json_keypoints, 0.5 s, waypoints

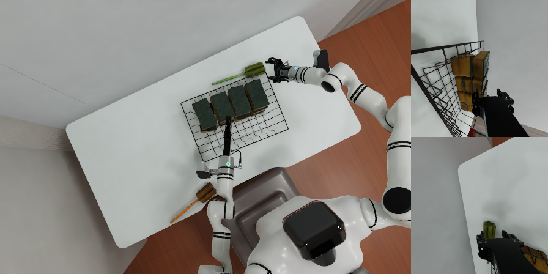R 526 -271 80, 52 21 -83, -85 16 -50, 61. L 411 -5 133, 79 -54 -30, 33 -5 94, 61. Camera 329 139 1225, 7 -4 -100, -49 -87 0
{"right": {"points": [463.4, -296.0, 179.4, 560.6, -277.0, 100.6, 492.1, -264.5, 60.2]}, "left": {"points": [316.5, 59.3, 168.9, 424.2, -7.5, 171.0, 397.6, -3.3, 94.3]}}

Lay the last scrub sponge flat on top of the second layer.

{"right": {"points": [464.0, -296.1, 179.1, 561.9, -277.1, 100.8, 492.2, -264.3, 59.6]}, "left": {"points": [299.2, 84.5, 210.3, 395.7, 14.9, 174.8, 365.8, 30.5, 120.5]}}
